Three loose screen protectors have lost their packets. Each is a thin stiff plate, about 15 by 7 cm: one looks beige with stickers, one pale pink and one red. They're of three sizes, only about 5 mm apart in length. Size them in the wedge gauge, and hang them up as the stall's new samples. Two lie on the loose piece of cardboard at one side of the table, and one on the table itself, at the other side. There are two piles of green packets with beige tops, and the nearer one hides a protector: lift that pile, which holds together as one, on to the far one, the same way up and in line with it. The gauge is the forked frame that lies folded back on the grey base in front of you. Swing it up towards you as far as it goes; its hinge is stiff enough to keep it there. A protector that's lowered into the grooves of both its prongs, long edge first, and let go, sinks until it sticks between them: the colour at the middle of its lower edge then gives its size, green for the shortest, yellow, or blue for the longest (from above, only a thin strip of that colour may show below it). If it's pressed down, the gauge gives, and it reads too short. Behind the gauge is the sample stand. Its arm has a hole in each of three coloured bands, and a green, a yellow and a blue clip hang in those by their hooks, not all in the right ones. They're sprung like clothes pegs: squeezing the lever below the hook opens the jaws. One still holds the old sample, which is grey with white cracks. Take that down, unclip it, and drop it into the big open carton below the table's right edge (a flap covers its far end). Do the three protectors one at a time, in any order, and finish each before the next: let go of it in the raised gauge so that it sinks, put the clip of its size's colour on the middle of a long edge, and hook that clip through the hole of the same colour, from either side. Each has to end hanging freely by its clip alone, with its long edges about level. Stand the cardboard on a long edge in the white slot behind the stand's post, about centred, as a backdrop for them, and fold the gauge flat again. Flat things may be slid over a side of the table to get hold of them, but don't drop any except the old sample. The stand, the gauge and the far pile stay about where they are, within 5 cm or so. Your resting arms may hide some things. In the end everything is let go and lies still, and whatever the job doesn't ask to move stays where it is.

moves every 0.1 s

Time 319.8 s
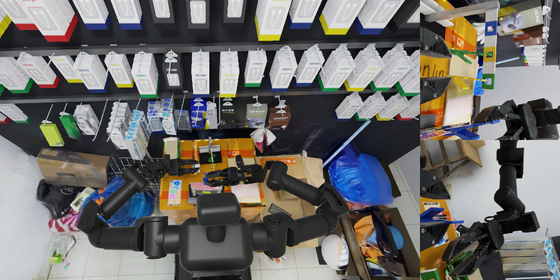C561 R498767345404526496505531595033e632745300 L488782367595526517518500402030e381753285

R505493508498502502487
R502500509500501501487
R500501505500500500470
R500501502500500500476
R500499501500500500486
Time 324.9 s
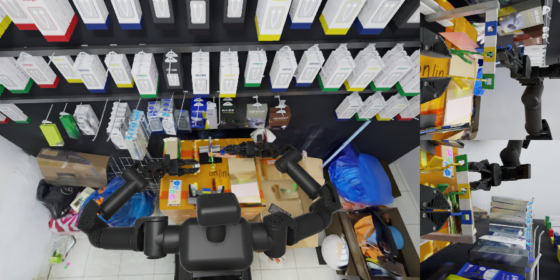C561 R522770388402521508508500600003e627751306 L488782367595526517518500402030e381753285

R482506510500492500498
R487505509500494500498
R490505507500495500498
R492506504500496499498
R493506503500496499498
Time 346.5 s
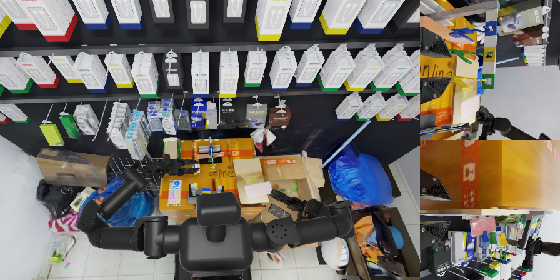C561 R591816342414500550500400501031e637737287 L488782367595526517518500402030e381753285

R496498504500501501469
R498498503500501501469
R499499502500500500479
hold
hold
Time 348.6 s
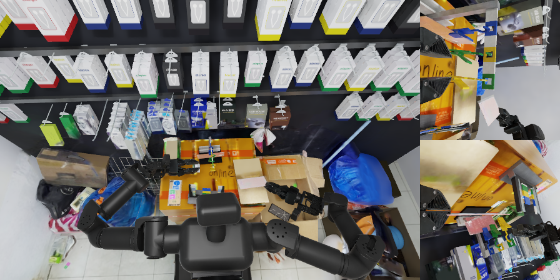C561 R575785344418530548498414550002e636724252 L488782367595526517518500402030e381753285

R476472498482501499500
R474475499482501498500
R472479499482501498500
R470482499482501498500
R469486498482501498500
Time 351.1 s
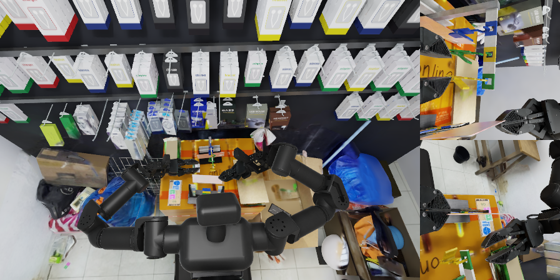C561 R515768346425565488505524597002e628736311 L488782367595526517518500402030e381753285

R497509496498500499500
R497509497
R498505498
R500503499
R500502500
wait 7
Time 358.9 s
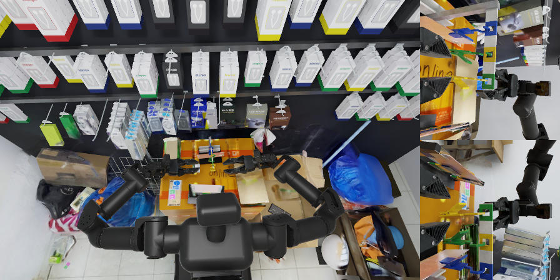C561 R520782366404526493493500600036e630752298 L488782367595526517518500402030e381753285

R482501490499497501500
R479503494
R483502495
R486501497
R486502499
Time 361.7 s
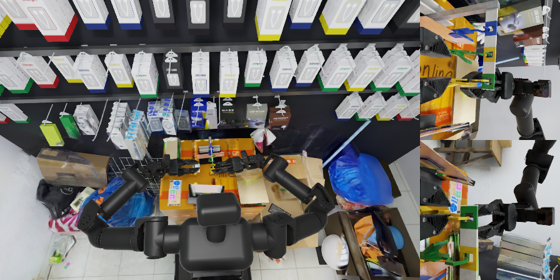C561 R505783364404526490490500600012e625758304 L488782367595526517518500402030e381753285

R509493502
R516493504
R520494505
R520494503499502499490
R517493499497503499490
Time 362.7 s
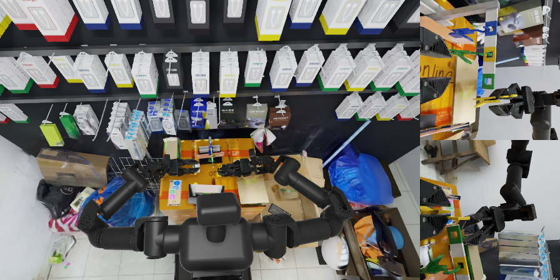C561 R512769356404527496501519598012e634743296 L488782367595526517518500402030e381753285

R470496489496503498490
R471497491497501499490
R477498489497500500490e491516511
R481502490497501500490
R483502490
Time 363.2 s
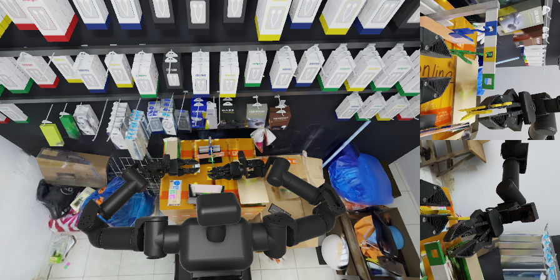C561 R500769352404528497505525597012e630749301 L488782367595526517518500402030e381753285

R488501492498501500490
R494503491
R497504491
R498506492
R498506493
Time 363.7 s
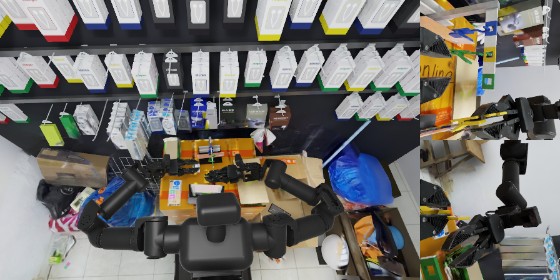C561 R497770349404528498505526596012e630751301 L488782367595526517518500402030e381753285

R498505493
R499505493
R499505493
R499503496
R500502498
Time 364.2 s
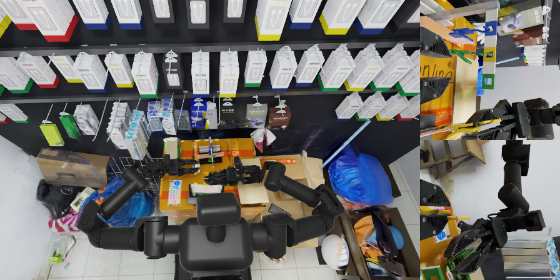C561 R496772346404528498505526596012e630751300 L488782367595526517518500402030e381753285

hold
hold
R500505498
R499509497
R499511495500499499490
R499510495
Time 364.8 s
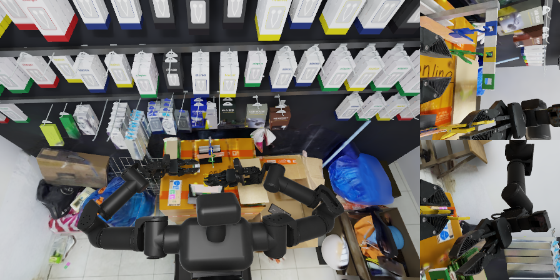C561 R496775345404529497505526596012e630752299 L488782367595526517518500402030e381753285

R500508495
R500508494
R500505496
R500503498
R500500498500500500514
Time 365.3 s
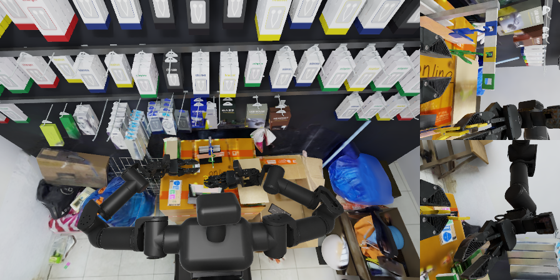C561 R496777344404529497505526596013e630752298 L488782367595526517518500402030e381753285

R500500496500500500506
R500500496500500500521
R500500496499500500515
R500500498499500500511
hold
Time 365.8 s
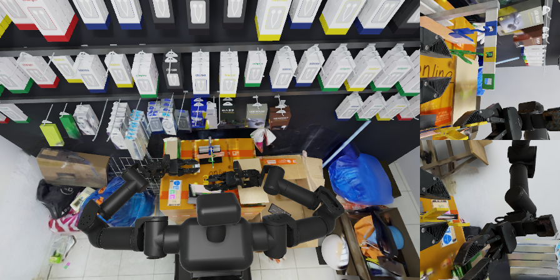C561 R496777342404529497505526596033e631751297 L488782367595526517518500402030e381753285

R513497500
R525493501
R530494506501501499496
R529496508502501500500
R526502518503499502500
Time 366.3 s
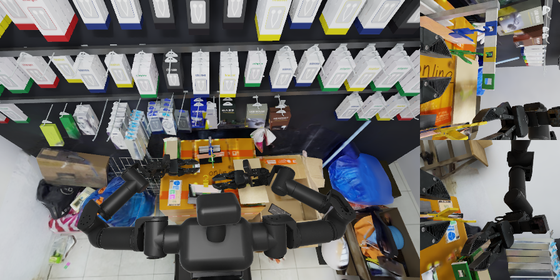C561 R506774343404528497504525597031e635742291 L488782367595526517518500402030e381753285

R524509527505498503500
R516508524504500503500
R514509523503499504500
R516509526505497505500
R516511529505499504500
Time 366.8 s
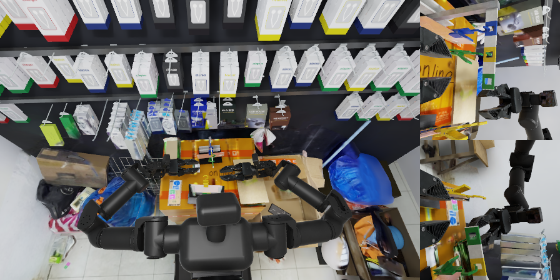C561 R517777356402521494498515599030e634747293 L488782367595526517518500402030e381753285

R509510530505499504500
R503510532505498505500
R500508531505498505500e480534515
R500505519503499503500e487522508
R499502516502500503500
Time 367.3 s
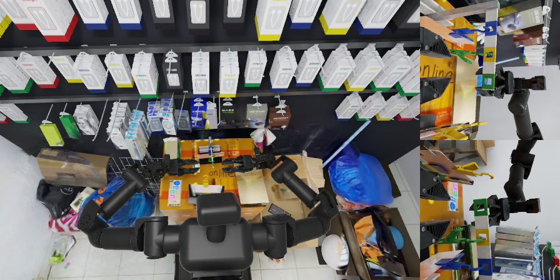C561 R519781369401515492494508599030e627759298 L488782367595526517518500402030e381753285

R498504516503499502500
R497503516503499502500
R497502513503499502500
R498502511502499502500
R498502509
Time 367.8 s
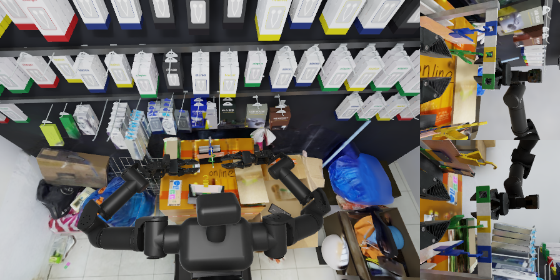C561 R518783375401513491491503600030e622764303 L488782367595526517518500402030e381753285

R499502508502500501500
R499502507
R498503507501499501500
R498502506
R499501504
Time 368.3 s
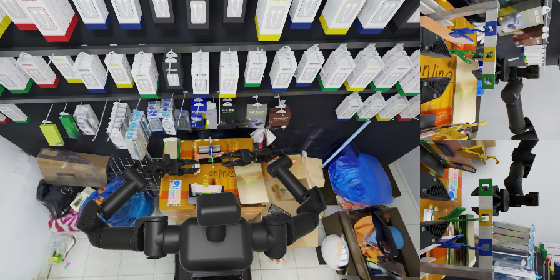C561 R518784378401511490490501600030e619767305 L488782367595526517518500402030e381753285

hold
hold
hold
R489504499
R478508498501500500500
R474507496
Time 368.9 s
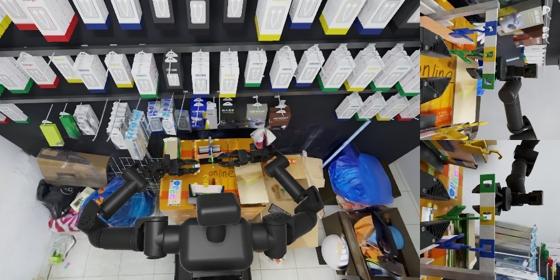C561 R512786378401512491491500600030e617768307 L488782367595526517518500402030e381753285

R477502496
R487500497
R489499498
R488499499
R489498498
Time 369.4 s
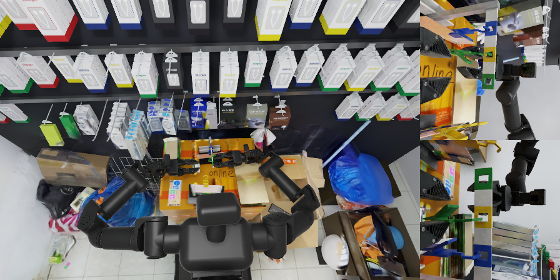C561 R506786378401511491491500600030e614770308 L488782367595526517518500402030e381753285

R495492499
R497485499
R499488500
R501494501
R501498501500501500489
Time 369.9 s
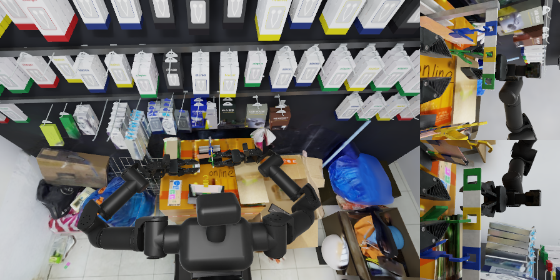C561 R504783377401511490490500600030e615769309 L488782367595526517518500402030e381753285

R501498500500501500489
R501497500500500501473
R500497501500500501477
R500498502500500500485
R500498501500501500489
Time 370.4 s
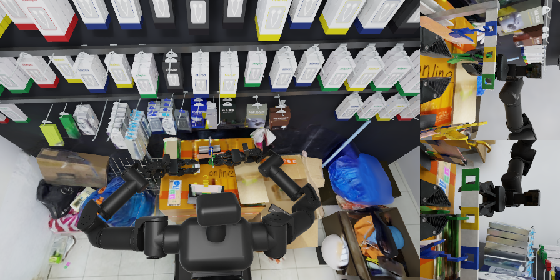C561 R504782377401511490490500600012e615769309 L488782367595526517518500402030e381753285

R501498501500501500489
R501499500499500500489
hold
hold
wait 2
R503497501501500496490
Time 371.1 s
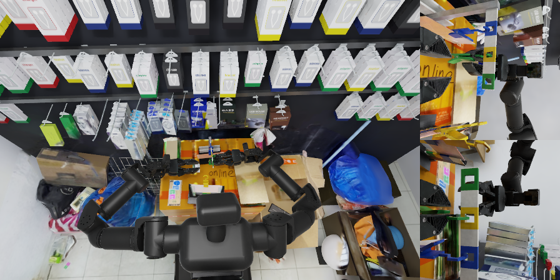C561 R504782377401512490490501600012e616768309 L488782367595526517518500402030e381753285

R505496501502500492490
R511495502503500489490
R516496502502500487490
R517497498502500492490
R514497493
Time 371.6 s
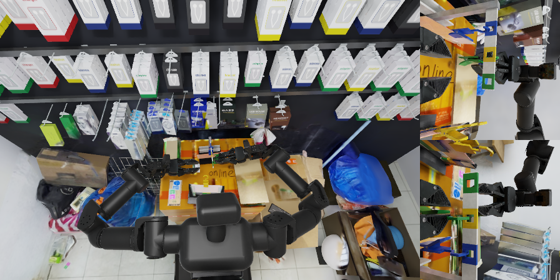C561 R510780377404528491491500600012e621760309 L488782367595526517518500402030e381753285

R510501480
R506502471
R503502478
R499502482
R496501483
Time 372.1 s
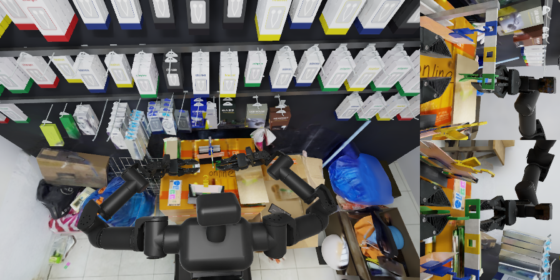C561 R512780367404528491491500600012e626757303 L488782367595526517518500402030e381753285

R497501487
R494501494
R490501498
R492500498
R494503498
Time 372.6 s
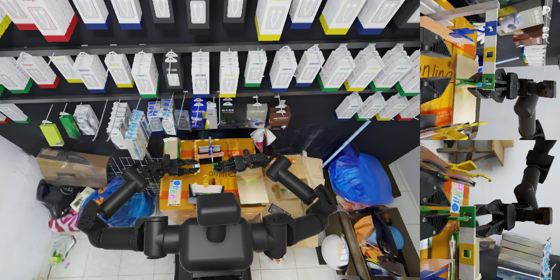C561 R508780365404528491491500600012e626758302 L488782367595526517518500402030e381753285

R494505499
R495504498
R495504498
R494504499
R494504498
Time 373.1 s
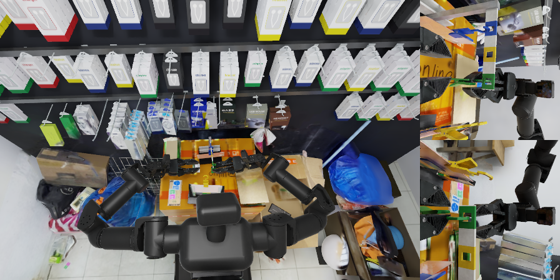C561 R506782364404528491491500600012e625759303 L488782367595526517518500402030e381753285

R496504499
R498504499
R499503499
R500502500e499505498
R500502499e499505498
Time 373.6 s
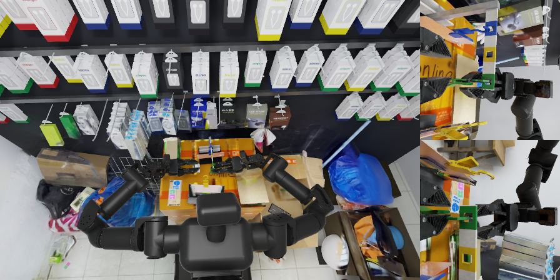C561 R505783364404528491490500600012e624760303 L488782367595526517518500402030e381753285

hold
hold
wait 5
R500502500
R500503500
R500502500500500500514
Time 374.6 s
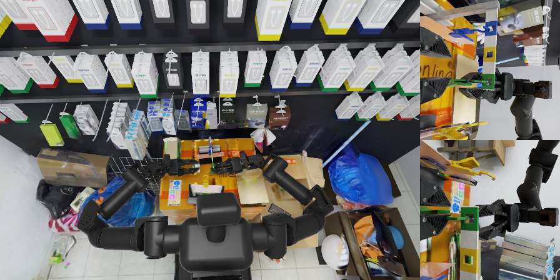C561 R505783364404528491490500600013e624761303 L488782367595526517518500402030e381753285

R500502499499500500508
R500501499499500500521
R500501498499500500516
R500501499500500500511
hold
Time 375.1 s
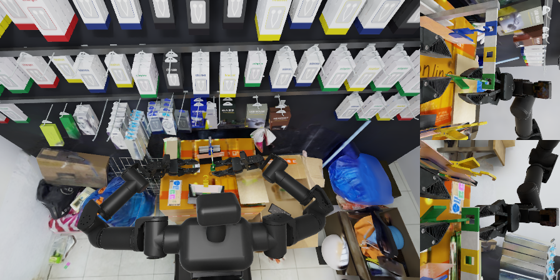C561 R505784364404528491491500600034e624761302 L488782367595526517518500402030e381753285

hold
hold
R512500501
R523500502
R526498503498502500488
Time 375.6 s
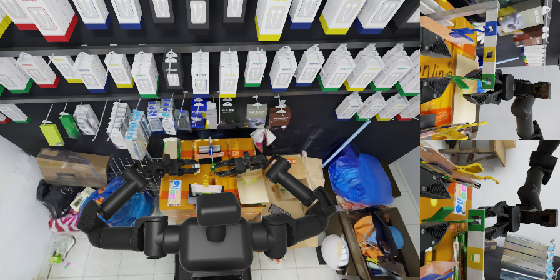C561 R511783364404528491491500600033e627758300 L488782367595526517518500402030e381753285

R522495500496502500488
R512485489491504500491
R503477481487507501500
R499473474485507501500
R498474473483508500500
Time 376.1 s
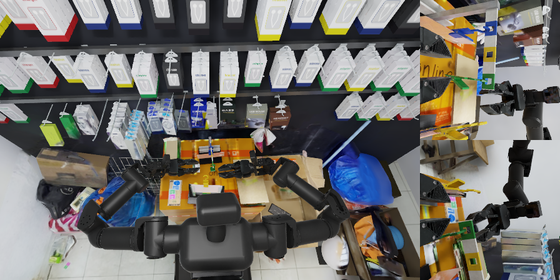C561 R514774356403524496502522597024e633748293 L488782367595526517518500402030e381753285

R496483478490505500500
R495493484497501500500
R495497488
R496497491498500500500
R497497493
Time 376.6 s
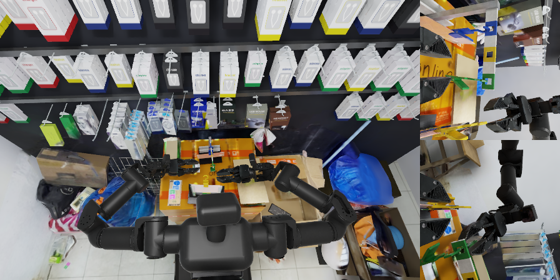C561 R512770349403524497505529596024e636742290 L488782367595526517518500402030e381753285

R497497494499501500500
R497497493
R497497492499500500500
R498498495
R499499498
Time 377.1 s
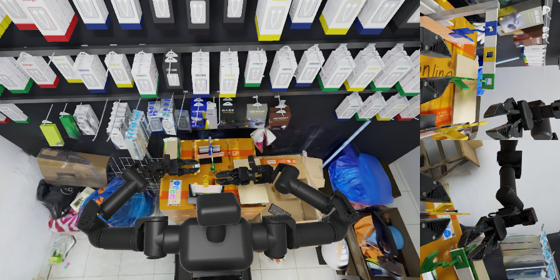C561 R510770347403524498505530595024e636740290 L488782367595526517518500402030e381753285

hold
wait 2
R491502500
R484505499
R487502498
R489501498
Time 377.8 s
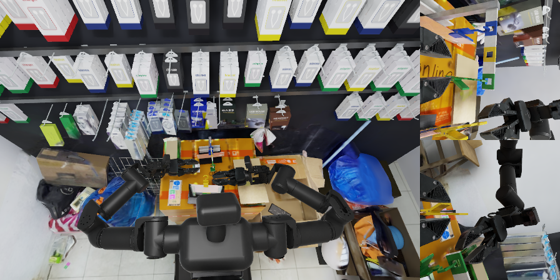C561 R506771347403524498506531595024e635745292 L488782367595526517518500402030e381753285

R489502499
R489501498
R493501499
R494500499
R493501499
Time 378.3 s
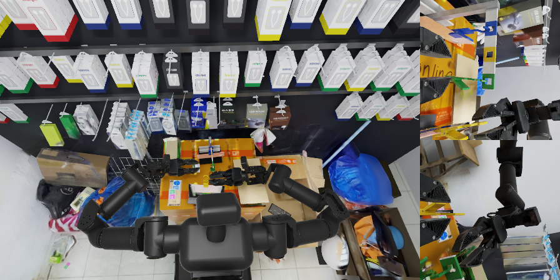C561 R502772347403524498506531595024e633749294 L488782367595526517518500402030e381753285

R492501499
R492501499
R494500499
R497500499500500500477
R498500500500500500477
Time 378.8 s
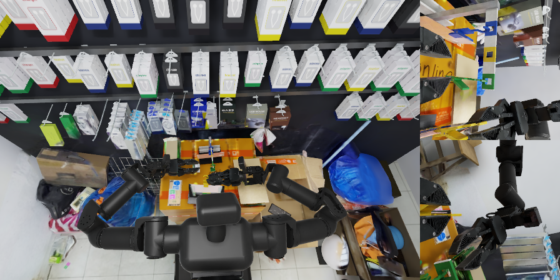C561 R499772346403524498506531595010e631751296 L488782367595526517518500402030e381753285

R499500500499500500485
hold
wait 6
R500498499
R500497499
R500496499
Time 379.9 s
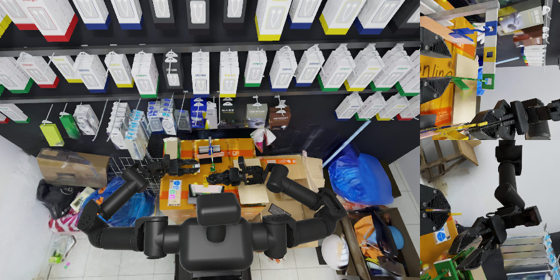C561 R499772346403524498506532595003e631751296 L488782367595526517518500402030e381753285

R500495499
R500490501
R500486502501500501498
R500481504
R501480505
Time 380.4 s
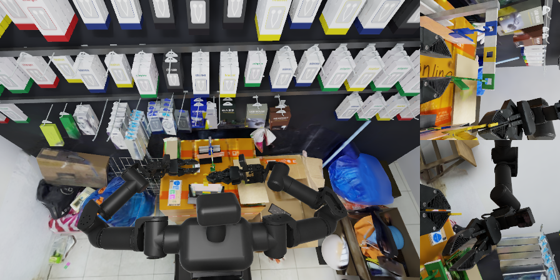C561 R499767347403523498506532594003e631750297 L488782367595526517518500402030e381753285

R502477506502500502498
R502477507
R503476508501501502498
R504473509501501503498
R508476509503502501498
